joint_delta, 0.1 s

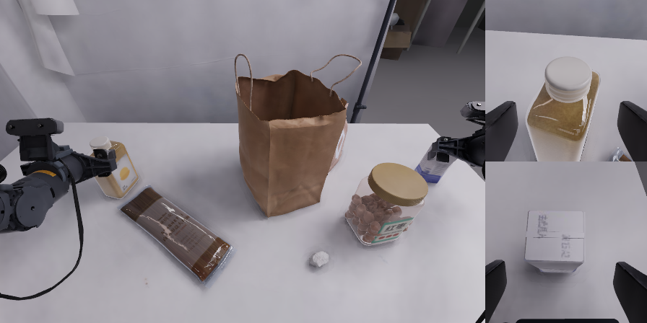R joints -12 109 -68 26 21 -35, 439 -477 102, 60 -11 -79, -20 -98 -2, 84. L joints 0 86 -30 -3 -26 0, 386 341 150, 90 5 -42, 6 -100 1, 75. Camera 10 0 479, 74 3 -67, 3 -100 -2

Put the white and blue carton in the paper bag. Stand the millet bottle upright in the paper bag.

R510554463537472463501 L488585457475426514499
